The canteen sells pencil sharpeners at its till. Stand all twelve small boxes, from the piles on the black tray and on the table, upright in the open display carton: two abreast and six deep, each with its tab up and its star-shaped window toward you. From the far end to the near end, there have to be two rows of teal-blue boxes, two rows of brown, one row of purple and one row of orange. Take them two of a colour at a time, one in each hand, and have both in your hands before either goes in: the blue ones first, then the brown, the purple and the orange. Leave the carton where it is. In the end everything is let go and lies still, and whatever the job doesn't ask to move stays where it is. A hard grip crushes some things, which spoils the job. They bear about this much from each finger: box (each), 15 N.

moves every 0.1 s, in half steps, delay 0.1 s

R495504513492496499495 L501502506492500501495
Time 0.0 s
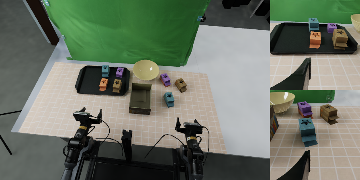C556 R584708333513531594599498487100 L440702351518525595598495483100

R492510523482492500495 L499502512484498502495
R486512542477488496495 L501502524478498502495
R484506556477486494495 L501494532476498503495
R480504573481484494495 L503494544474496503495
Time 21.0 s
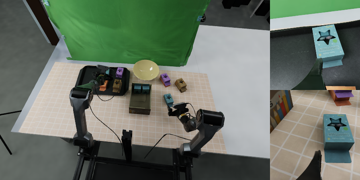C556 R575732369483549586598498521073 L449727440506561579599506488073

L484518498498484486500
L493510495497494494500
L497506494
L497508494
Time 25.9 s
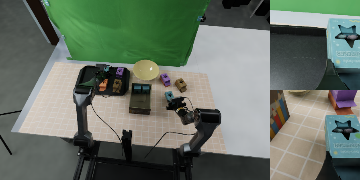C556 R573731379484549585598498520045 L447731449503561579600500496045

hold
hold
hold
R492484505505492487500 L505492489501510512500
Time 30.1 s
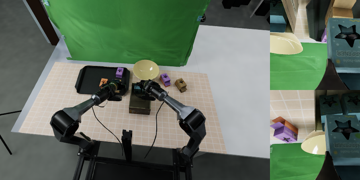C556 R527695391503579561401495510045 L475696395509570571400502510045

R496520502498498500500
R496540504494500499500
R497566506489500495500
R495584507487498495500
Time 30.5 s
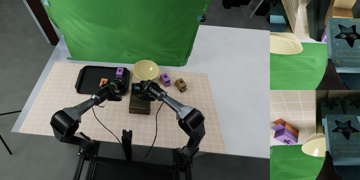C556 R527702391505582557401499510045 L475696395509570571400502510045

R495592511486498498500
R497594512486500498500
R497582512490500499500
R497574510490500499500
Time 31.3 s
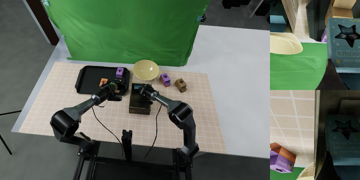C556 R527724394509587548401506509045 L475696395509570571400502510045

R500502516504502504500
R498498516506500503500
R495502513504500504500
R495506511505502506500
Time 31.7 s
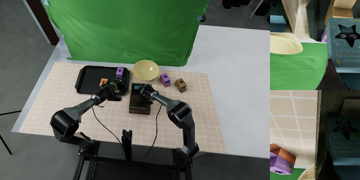C556 R527724395509586549401506508045 L475696395509570571400502510045

R497506508503502506500
R497506506
R496500504500502504514
R494496505500502504508
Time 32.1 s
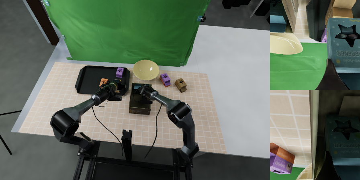C556 R527724396509586550400505508051 L475696395509570571400502510045

R496498504
R496498502
R496486502504502504500
R498472500508502503500
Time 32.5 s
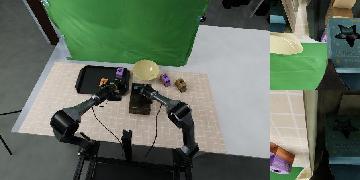C556 R526724396508586551400505508054 L475696395509570571400502510045

R498448502515502506500
R500428504523502510500
R511430505526510517500 L528496501500502496500
R521440506527516525500 L554492500499504490500
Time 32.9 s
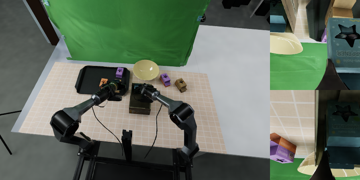C556 R528714398507579560401500511054 L477696395510570571401503511045

R537456510524524538500 L582486499496504486500
R552466514523530548500 L597482499496504482500
R568476519520538558520 L604488499494502483500
R577484520519544564520 L606494496492500483500
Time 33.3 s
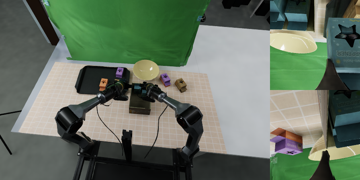C556 R536710399501573568406478525063 L491695395517570569402509515045

R585492519516548573509 L596504497493498489500
R590498516513552581500 L586512499493498493500
R598506513510554589500 L564526501492498503500
R600510513506556594500 L545538503493498513500
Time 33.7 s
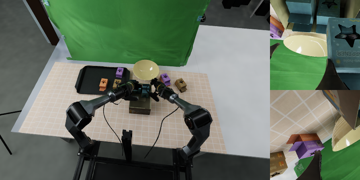C556 R552711402495566575433442547073 L506698394520572567402513515045

R604514509503558600500 L527556505492496519500
R605514507499560605500 L515572506490494523500
R605516503498560609500 L509578511492494521500
R602518499494560613500 L507578513492496517500
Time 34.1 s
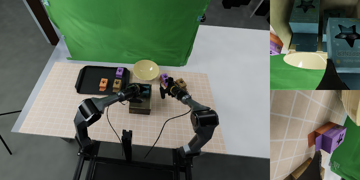C556 R574715404487560579500420560073 L510712395509578562401500514045

R598526493490554614500 L508568515493496513500
R596530492488552614500 L510556515495498509500
R591528488488548612500 L510540519
R585526487488546608500 L510526521
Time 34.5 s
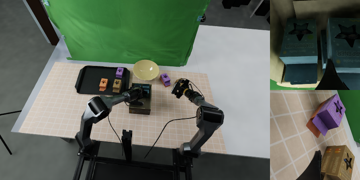C556 R590720403480555581556438555073 L511723396503581559401495513046

R577520486489540600500 L509512523504498500500
R571516486492534593500 L509500523
R559506491495526581500 L508494521
R549502493497522569500 L506494519504500498500
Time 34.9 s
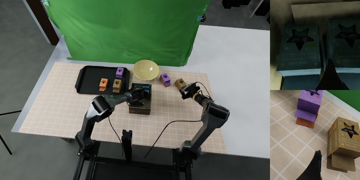C556 R603725400473548583589480541073 L512725398502580559401493512046

R528494497501514544500 L504500516
R510490499503506524500 L504506514
R500488502503502512500 L503504512
R498488504503500508500 L503504508
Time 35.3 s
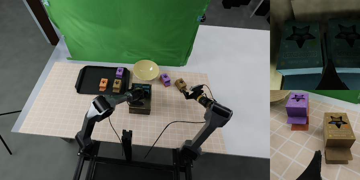C556 R606725399470545584593496535073 L512725399503579561401493513046

R500490504505500506500 L503500508500500498514
R500490504505500506500 L505496508500500498508
R500492502 L505496508
R500494502 L505494506
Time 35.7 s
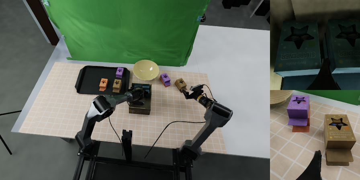C556 R606725399469543585593497536073 L512726399502579561401493513054

R502496502 L505494506
L505496506
L503496506
L503494506
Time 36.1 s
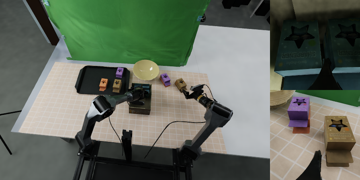C556 R606724400469543585593498536073 L512725399503579561401493513054

L502496504
L502498504
hold
hold
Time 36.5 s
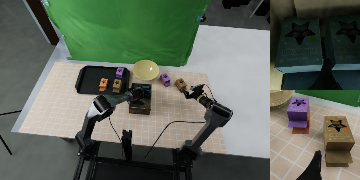C556 R606724400469542585593498536073 L513725400503579561401494513054

hold
hold
L500486500
L500474500504500498500
L498450498507500493500
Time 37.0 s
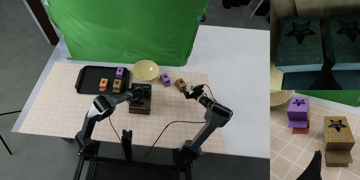C556 R606724400469542585593498536073 L513724400504579561401495513054

L498430498509500487500
L490426499505492473500
L483436496500484462500
L475450497492472445500
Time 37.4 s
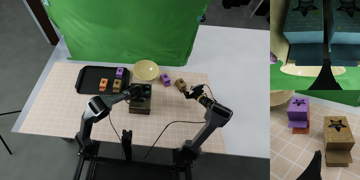C556 R606724400469542585593498536073 L512712401513576564401510508054

L473460495484462431500
L467470496479452420519
L465476496474446412519
L461484496469436405510
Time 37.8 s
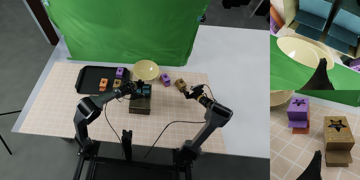C556 R606724400469542585593498536073 L507707401527574562412545484072

L459488496467432399500
L455496497464424393500
L452500499464420391500
L448508500462416391500
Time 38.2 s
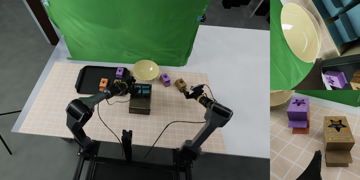C556 R606724400469542585593498536073 L499707401541567562464575444073

L444512500464416391500
L442516500466416395500
L438520501469416401500
L436524501474418408500
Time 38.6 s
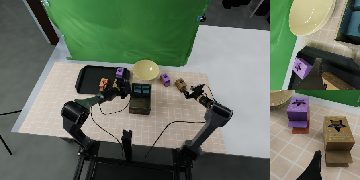C556 R606724400469542585593498536073 L490712400544556571536561429073

L434526499478422414500
L433530497484426423500
L435536497486432431500
L439538497490440443500
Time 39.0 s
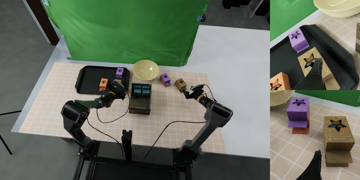C556 R606724400469542585593498536073 L479717400533547582583527451073

L443538494493446451500
L455532491496456460500
L461528490499462468500
L477516490500476482500
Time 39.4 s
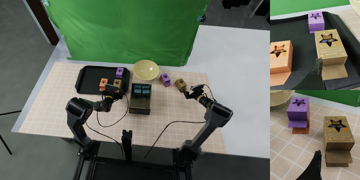C556 R606724400469542585593498536073 L471722400520544588597504476073

L487508491501488490500
L495504492
L499504492
L499506492
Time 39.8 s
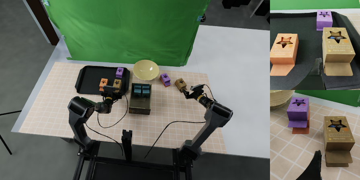C556 R606724400469542585593498536073 L469723400517543589598500481073

L499506492
L501504494
L502502496
hold
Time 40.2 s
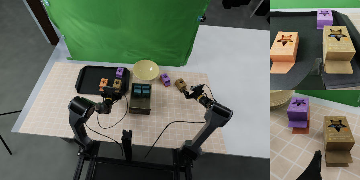C556 R606724400469542585593498536073 L469723399517543589598500481073

hold
hold
hold
R496508517 L504508516
R492518533 L507518529
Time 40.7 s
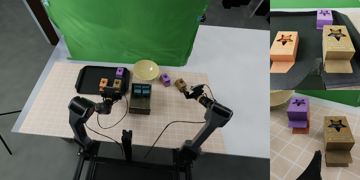C556 R606724400469542585594498535073 L469724399517543589598500482073

R487526544 L511522545
R481530548 L512518555
R484530540 L510514551
R486526534 L509510545
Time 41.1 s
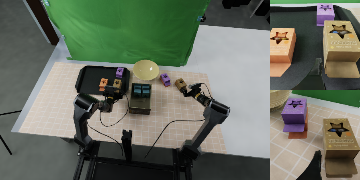C556 R604729407468541585594500535073 L471730405516545588598500481073

R490520523498500496495 L508504533504500500495
R494514517500500496495 L505498528504500500495
R495508511500500496495 L502494520504500500495
R496506504500500496495 L502490516504500500495
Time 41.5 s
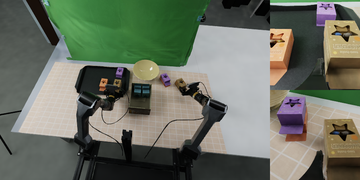C556 R603731410468541585594500535067 L471732408516545588598500482068

R498504502500498496495 L501490512504500500495
R498504502498498496495 L501490512504500500495
R496504502498498496495 L501490510504500500495
R496504500498498496495 L501490510504500500495
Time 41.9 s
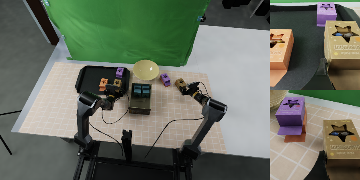C556 R603731411469541586594500534060 L471732409516544588598500482060

R496504498498498496495 L501490508502500500495
R498504498500498498495 L501494506502500500495
R498502498500500498495 L500496504500500500495
R500500500500500498495 L500498500500500500495
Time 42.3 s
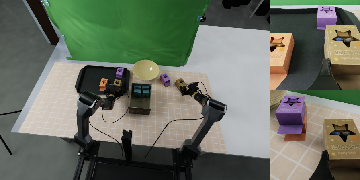C556 R603731411469542585594499535053 L471731410516543589598500482053

R500502500500500498495 L502500500500500500495
R500500500500500500495 L502500498500500500495
R500500500500500500495 L500500498500500500495
R500500500500500500495 L500500500500500500495
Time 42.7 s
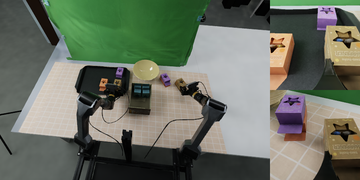C556 R603731411469542585594499535046 L471731410516543589598500482046

hold
hold
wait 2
R500486500500500500495 L500486500500500500495
R500472498500500500507 L500472500500500500495
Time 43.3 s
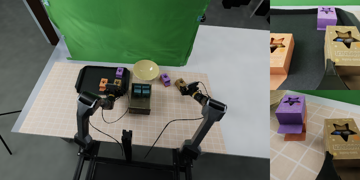C556 R603731411469543585594498535045 L472730410516543589598500482044

R500452498 L500454498500500500495
R498436500 L498442498500500498507
R498450500 L496458500
R500470502 L498480500
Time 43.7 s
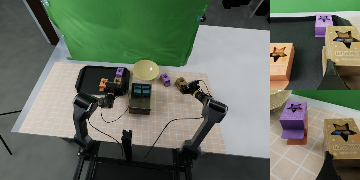C556 R602724410469543585593498536045 L472722410518542589598500480044

R502484502 L498496500
R502488502
R500488502
R500488504 L496498500
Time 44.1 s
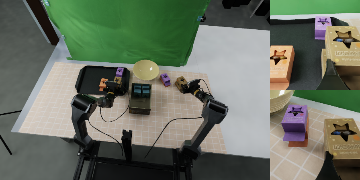C556 R602724410468543584593498536045 L472722410518542589598500480044

R500490504 L498496500
R500494502
hold
hold
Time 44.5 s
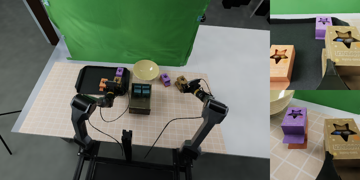C556 R602723411469542585594498535045 L472722410517543589598500481044

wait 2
R488492499504498485500 L502496498499510512500
R476482499507496469500 L505492493498518522500
R457476495509490451500 L509488489500530536500
R447474492508488441500 L515484486501540544500
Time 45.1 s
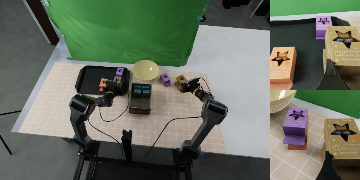C556 R599719411472544586591484538045 L472721409519545587596508475045

R438472489508484431500 L516480482502550556500
R434470485508482423500 L516478478503558564500
R425468480507476415500 L517478474506564574500
R421466476506474409500 L515478472509568582500
